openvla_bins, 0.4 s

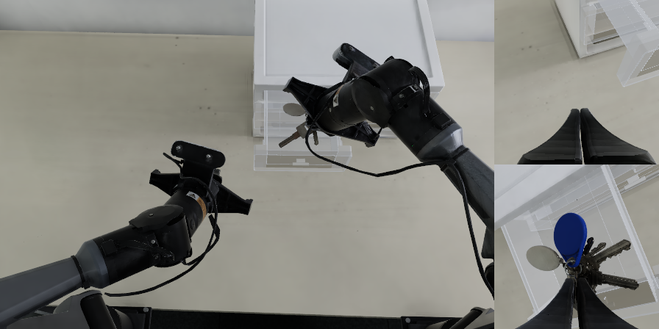R 113 -75 737, -24 7 97, 83 53 16, 2. L -57 19 751, 21 -32 92, 95 28 -12, 0. Camera 897, -1 -42 -91

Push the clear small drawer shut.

128 128 127 129 127 128 0 128 128 128 128 128 128 0
